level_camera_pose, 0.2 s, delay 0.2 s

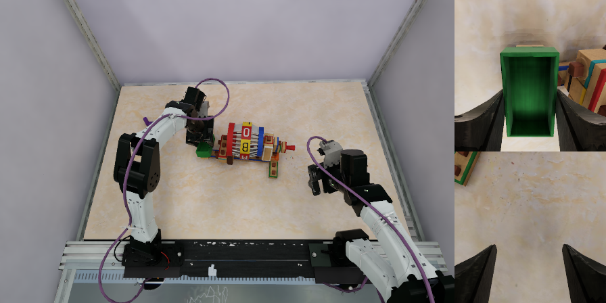R 282 862 383, -25 71 66, 94 1 34, 75. L -118 897 555, 23 94 27, 97 -21 -11, 52. Camera 959, -3 87 50, 100 4 0
R571716346475571566594501534075 L471724389523594527597479489052

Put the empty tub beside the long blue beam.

L472725386523594525597479490038
